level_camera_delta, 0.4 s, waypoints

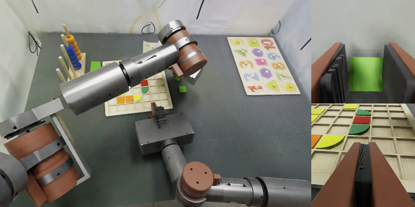R 43 535 265, -23 37 90, 97 0 25, 0. L 130 524 398, 26 90 34, 80 0 -60, 24. Camera 564, 8 88 46, 100 -9 0

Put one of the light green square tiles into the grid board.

L491491502500490500495
